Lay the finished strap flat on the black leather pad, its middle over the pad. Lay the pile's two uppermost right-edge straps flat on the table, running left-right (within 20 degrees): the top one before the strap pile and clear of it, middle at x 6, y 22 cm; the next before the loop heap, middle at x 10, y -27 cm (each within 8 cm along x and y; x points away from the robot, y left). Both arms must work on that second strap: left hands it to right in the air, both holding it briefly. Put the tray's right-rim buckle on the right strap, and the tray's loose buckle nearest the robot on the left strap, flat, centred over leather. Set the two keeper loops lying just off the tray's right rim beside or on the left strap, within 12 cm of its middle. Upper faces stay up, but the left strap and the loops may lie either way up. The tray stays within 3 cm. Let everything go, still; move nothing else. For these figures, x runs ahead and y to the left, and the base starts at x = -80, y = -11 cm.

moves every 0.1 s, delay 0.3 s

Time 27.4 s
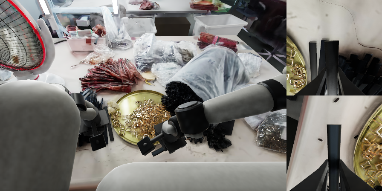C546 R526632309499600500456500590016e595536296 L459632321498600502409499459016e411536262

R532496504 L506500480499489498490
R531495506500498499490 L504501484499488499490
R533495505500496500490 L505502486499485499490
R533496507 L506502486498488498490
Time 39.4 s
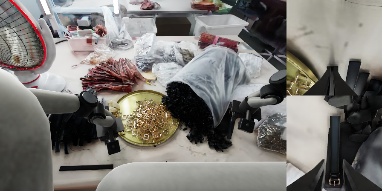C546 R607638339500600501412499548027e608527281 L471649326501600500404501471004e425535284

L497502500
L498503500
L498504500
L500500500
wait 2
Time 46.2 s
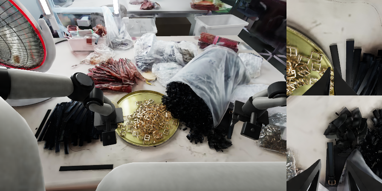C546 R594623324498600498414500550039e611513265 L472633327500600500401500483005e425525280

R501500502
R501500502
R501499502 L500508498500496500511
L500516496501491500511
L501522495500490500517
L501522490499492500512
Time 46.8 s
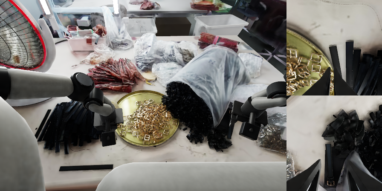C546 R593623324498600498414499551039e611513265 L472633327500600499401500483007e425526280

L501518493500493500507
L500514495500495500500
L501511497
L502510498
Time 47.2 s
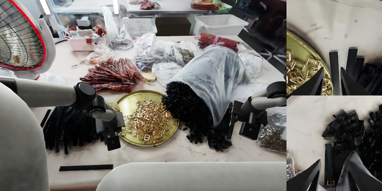C546 R593623324498600498414499551039e611513265 L472640326500600501404500472025e425529281

L499510498
L499509498
L499509498499498500500
L500508499
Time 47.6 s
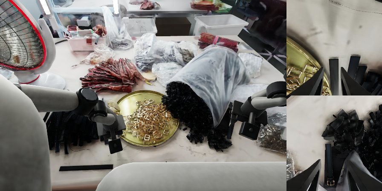C546 R593623324498600498414499551039e611513265 L473643325500600501405500469025e425532282

L500505499
L501502500
hold
hold
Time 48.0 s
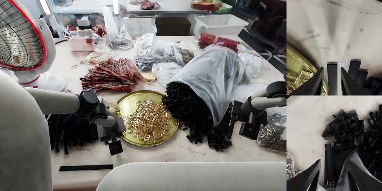C546 R593623324498600498414499551039e611513265 L472646325500600500405500469025e425533283

hold
hold
hold
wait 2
L499503498
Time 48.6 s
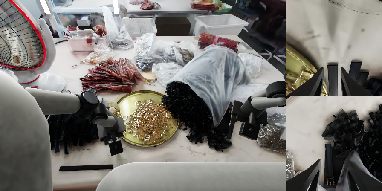C546 R593623324498600498414499551039e611513265 L472647325500600501405500468025e425534283

L499506497500501500500
L498507496
L499507497
L499505499
L500505499
L498504501
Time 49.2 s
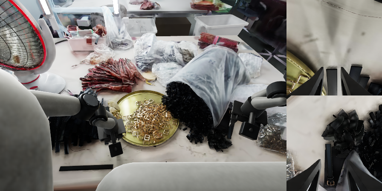C546 R593623324498600498414499551039e611513265 L472649324500600500405500468025e425535283

L497503502
L495500504
L492497506
L492496505
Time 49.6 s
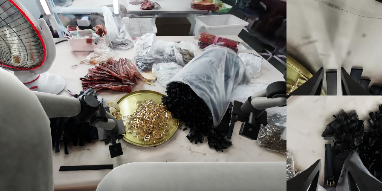C546 R593623324498600498414499551039e611513265 L472650324500600500405500469025e425535283

L490495507
L490497508501500501500
L492498507
L496499504
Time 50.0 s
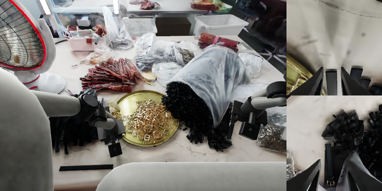C546 R593623324498600498414499551039e611513265 L472649324501600500405501469026e425535283

L498499503
L498500503
L498500503
L500500500
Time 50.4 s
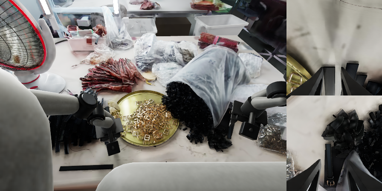C546 R593623324498600498414499551039e611513265 L470649326500600500405500469026e425535283

hold
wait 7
L499500501500500500481
L499501501500500500481
L499500500500500500491
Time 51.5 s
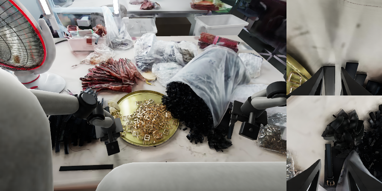C546 R593623324498600498414499551039e611513265 L469650326500600500405500469026e425535283

L499500500500500500492
L499500500500500500492
hold
hold
L499501500
hold
L499501500
L500500500
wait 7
R494500499499501500500 L502498493
R489499499499502501500 L505496486
R481498499499503502500 L506496476
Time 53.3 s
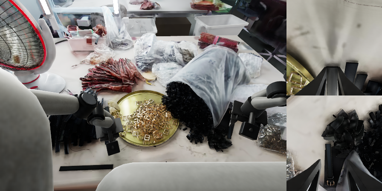C546 R593623324498600498414499551039e611513265 L470650326500600500405500469016e425535283

R478497499498504502500 L504496471500499501490
R473496498498504502500 L503489474
R471496498498504502500 L502482478500498501490
R468496498497505502500 L499472489
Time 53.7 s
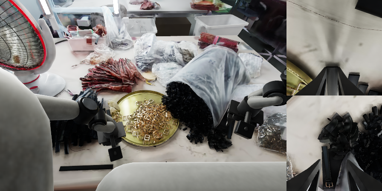C546 R589622324497600497416499554039e611513266 L473649320502600500405502469016e424534281

R468497497497506502500 L497465495
R466496497498505502500 L498465501500506501490
R467495498498505502500 L501469501500512501490
R467496499497505502500 L504481503500516501490
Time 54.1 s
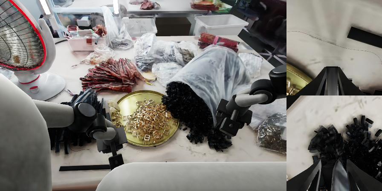C546 R577621323494600494421499561039e610513267 L475642312501600501405502468016e422528276

R466496500497505502500 L506489506501519500490
R465497502498505502500 L507495509501520500490
R466498503497504503500 L509496508501520500490
R467499506497504503500 L510494510501520500490
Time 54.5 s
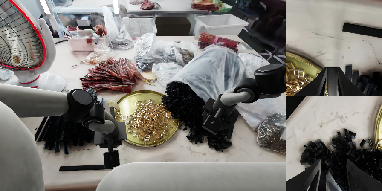C546 R565619323491599491426500567039e609513271 L476632311501600500401500485016e422522274

R467501507497504502500 L510494509501520500490
R469503508497503502500e494515520 L509495509501519500490
R469503511498503502500e494517520 L509495508500519500490
R471506513498503502500 L509495509500520500490
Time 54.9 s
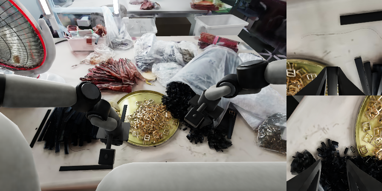C546 R552618326488599489431499572039e606515277 L479631313500600500401500513016e425523278

R471507513497502502500 L510494509501520500490e506505511
R472506517497503502500 L509495508501520500490e505506510
R472505517498503503500 L509496505500520499490
R474506514498502502500 L509497503499519499490
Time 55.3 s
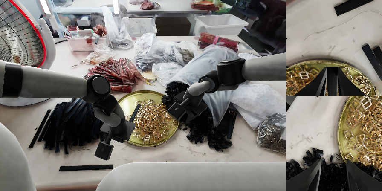C546 R540619331485598487434500575039e603520285 L482630316499600500408500539016e428524283

R478505511498502502500 L508496507500516500490
R483504509 L506497505500512500490
R487503507 L505497503500510500490
R490503506498501501500 L503497503500509500490
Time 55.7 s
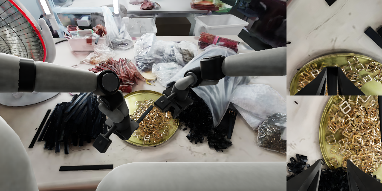C546 R530620338482597486436499577039e597525293 L485629318500600500422500562016e430526287

R490503506 L504497503500508500490
R492503504 L504497503500507500490
R494502501 L503498502500504500490
R495501502499501501500 L502498502500503500490
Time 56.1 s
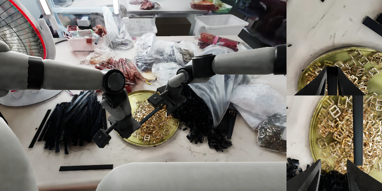C546 R525621342481597485437499578039e594528296 L487629319500600500431500573016e432526289

R495502504 L502497501500504500490
R494503504 L502497502500505500490
R493503503499501500500 L502497503500504500490
R496501502 L502498502
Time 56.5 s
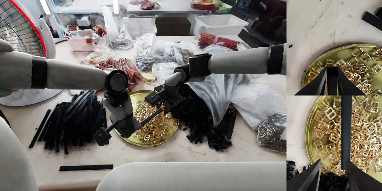C546 R523621343480597485438499578039e592529298 L488628319500600500436500576016e433527290

L501498501
L501498500
L500498501
L500498501
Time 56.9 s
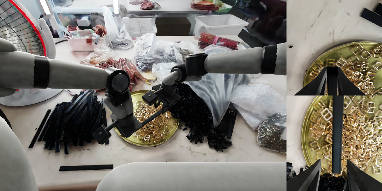C546 R521621344480597485438500579039e591530299 L488628320500600500439500579016e433527291

L501498501
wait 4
R500505502
R500509504
R499509503
R498507501
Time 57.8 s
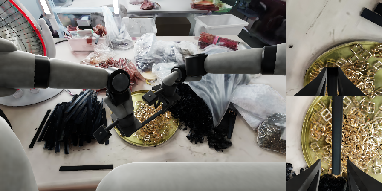C546 R521622344480597484439500579039e591531299 L488628320500600500439500579016e433527291

R498506501
R498507500
R498507500
R497506500
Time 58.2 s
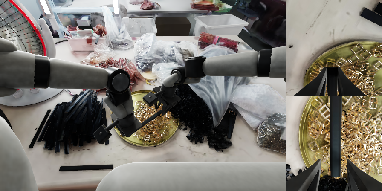C546 R522625345480597484440501580039e590533300 L488628320500600500439500579016e433527291

R497505500
R498503500
R498502500501499501469
R498501500501499501469
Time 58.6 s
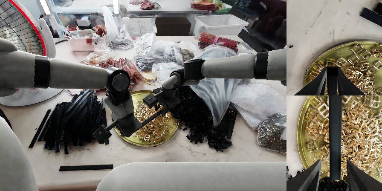C546 R522628346480597484440501580039e590535300 L488628320500600500439500579016e433527291

R498501500501499501482
R499500500501499501493
R499500500501499501493
R498500500501499501493
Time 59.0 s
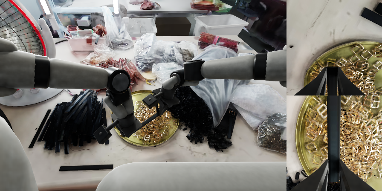C546 R521628346480597484440501580016e590535300 L488628320500600500439500579016e433527291

hold
hold
hold
hold
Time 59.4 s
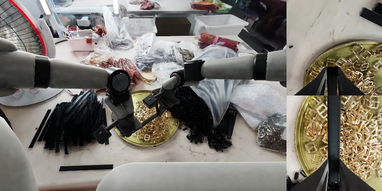C546 R521628346479597484439500580016e590535300 L488628320500600500439500579016e433527291

L500500500500500500520
L500500500500500500520
L500499500500500500516
hold
hold
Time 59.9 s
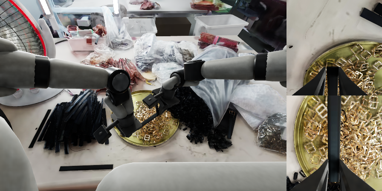C546 R521628346479597485439499579016e590535300 L488628320500600500439500579025e433527291

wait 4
L492493494
L486485489500499500500
R507500502 L488489493499491501500
R513500505 L494498498497484501500
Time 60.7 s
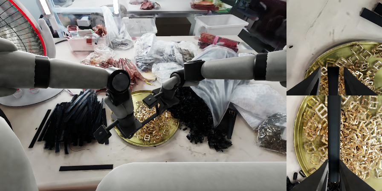C546 R521628346479597485439499580016e590535300 L488628320500600500439500579034e433527290

R522500504500502499490 L501503501497482501500
R528501503500504499490 L504504503497482501500
R527500493500507500490 L505504503497482501500
R524501482500510500490 L504504503497482501500
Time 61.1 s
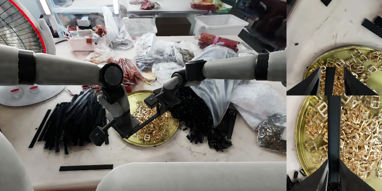C546 R523628346479596484439499579016e591535299 L486624318501600497428503569034e431523287

R524501476500512500490 L503504502497482501491
R525499481502512500490 L503504502497482502491
R526498481502513500490 L503505501496482502494
R525499479501513500490 L504504502497482501500
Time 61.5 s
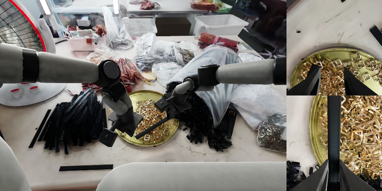C546 R533630340478596485446501584016e598532294 L489624319503600493412506547033e432524288

R525500479501512499490 L503505502497481501500
R525500480501512499490 L502505501496481501500
R524499480501512500490 L501506501496481502500
R525499480501513500490 L502506499496482502500
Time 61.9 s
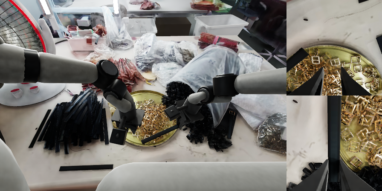C546 R542631330476596489460501592016e605528286 L492625321505599490403507522025e432524289

R526500479501513499490 L502506499496482501500
R525500479501513499490 L502506499496481501500
R525500479501512499490 L501506499495481501500
R526500480501512499490 L502505498495481501500
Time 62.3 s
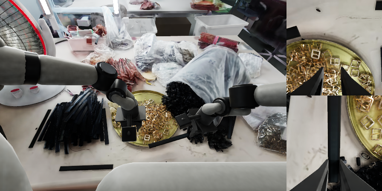C546 R551632320474596492474501597016e610525277 L495626323508599488400508495025e432525289

R526502480501512499490 L502505499496481501489
R527504482502511499490 L503504499496482501489
R528507484501509499490 L503505499495482501494
R528510485501507500490 L503504499495481501500
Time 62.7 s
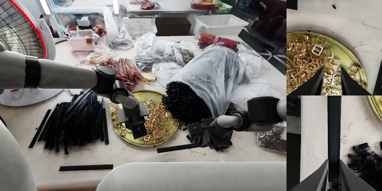C546 R561633310474597496489501599016e614522267 L497627324512598486406507468023e432526289

R526513490501504500490e506503486 L504504500496481501500
R528517492500503499490 L504503501497482500500
R523516495 L504504501497482500500e496509499
R518514497 L505504501497481500500
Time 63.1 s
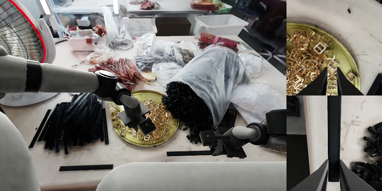C546 R570636303474597500499500600016e616520260 L499628325516598485418504443014e431528289

R511513501 L504507500497481500500
R506513502 L504510500498481500500
R501510504 L505512501499481500500
R499508504 L506512501499481499500
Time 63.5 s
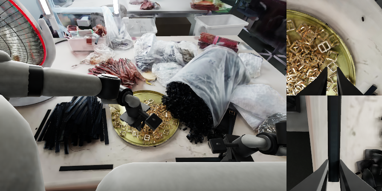C546 R579643300475597499501501600016e617522258 L501629326519597486436502423014e430531289

R500506505 L507513500499482499500
R500504504 L506514500499483500500
R500502504 L506509498499490499500
R500500505 L506508497500497499500
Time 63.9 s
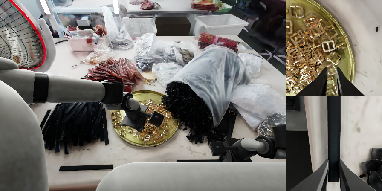C546 R580647300475597499502501600016e617525260 L501634328523597491460501408014e430535289

R500500506 L505508498500498500500
R500500506 L505509499
R501500505 L504508499500498500500
R501499504 L502508500
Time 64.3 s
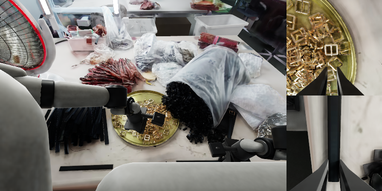C546 R579648300475597499501502600016e617526261 L503637328524597494472501404014e430539290

R501499505 L502508499500498500500
R501500504 L503507499
R501500502 L502504499
L501502500
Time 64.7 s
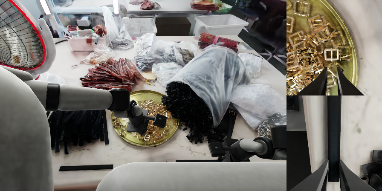C546 R579648300475597499502501600016e617526262 L504640328525597495474501403014e431541291

hold
hold
hold
hold
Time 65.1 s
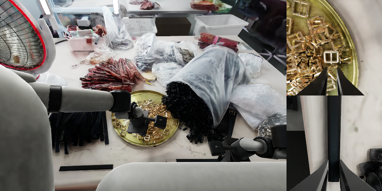C546 R580648301475597500502500600016e617526262 L505642327525597495475501403014e432543292

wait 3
R500500500500500500514 L505503500500499500500
R499500500500500500512 L510507499
R500499500500500500510 L513507497499499499500
L509505497
L502505499
L500506500
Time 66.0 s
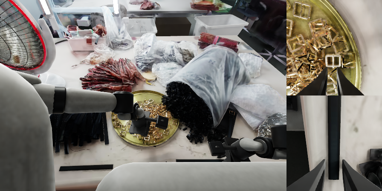C546 R580648301475597500502500600026e617526262 L507643327525597495476501403014e433545293

L500506499
L501505499
L501505500
L501505500
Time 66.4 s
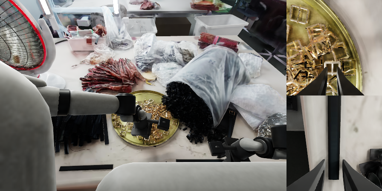C546 R580648301475597500502500600026e617526262 L508646327525597494477500403014e434547293

L501503499
L501503498
L500503498
L500503498
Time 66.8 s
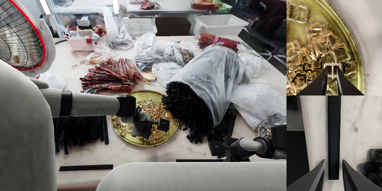C546 R580648301475597500502500600026e617526262 L508647327525597495478500403014e435548294

L499503498
L499503498
L499503497
L499503497
L499503497
L499503498
L499503497
L499503497
L499503497
L499503497499500501494
L499503497499500500494
L499502497
L498500499
hold
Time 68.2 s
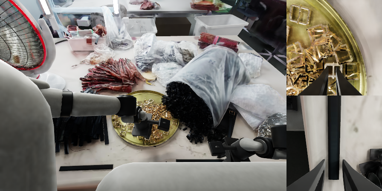C546 R580648301475597500502500600026e617526262 L509648328525597495478501403009e435549294

hold
L499500500500500500494
L499500500500500501494
hold
hold
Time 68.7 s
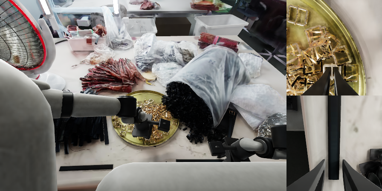C546 R580648301475597500502500600026e617526262 L509648327526596495477501403004e435549294

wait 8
R499490500 L499498500
R500480500 L497497501
R495471504 L496486500
R492469507500502499500 L496474500
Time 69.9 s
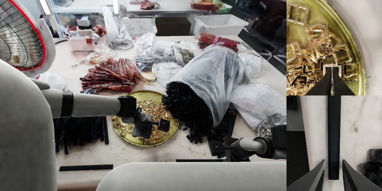C546 R579648301475597500502500600026e617525261 L508648327525597495478501403001e435549294

R480478513500503499500 L488471497501498499499
R474488517500503499500 L480476492501497499499
R474494516500502499500 L477485491500497500499
R472495515501502499488 L475492488500496500499
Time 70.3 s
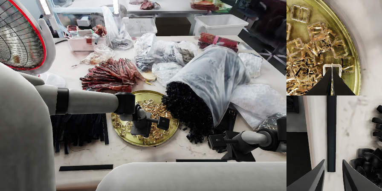C546 R576638303475597501503500600026e617521258 L507642327525597495477501403001e433545292

R473497516501503499488 L473495485500495499499
R470496517500502500493 L469498480499495499499
R471497516499502500500 L468498482500495499499
R472498518500503499500 L469497484501495499499
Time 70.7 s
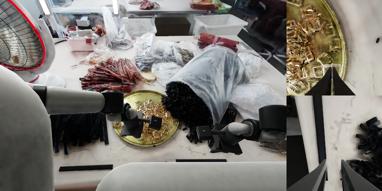C546 R567635309477597502507500600018e616522264 L498638322524597496481501402002e427538286

R473498520500503499500 L469497484501495499499
R476500522500504500500 L468497484501495500499
R482501525500505499500 L469497484501495500499
R484502525500505499500 L469497485502495499499
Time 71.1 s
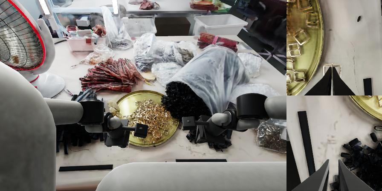C546 R556634317478598503511500599014e613527273 L485638314525597496488499401002e421532276

R485502526499504500500e491519518 L469497484501495499499
R488503529499505500500 L468497483501495500499
R491504527499505500500 L470497484501495500499
R492506523499504500500 L470500487501495499499
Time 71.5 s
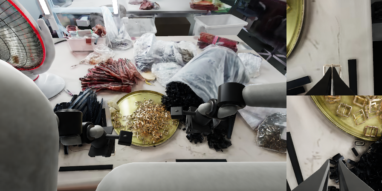C546 R549633327479598505517499599014e609533282 L472639306525597498494499400002e417526265

R492506521498504500500 L472502490501496499499
R493505518498504500500 L474503492501497500499
R493504513499503500500 L482503492
R496504507 L489501496
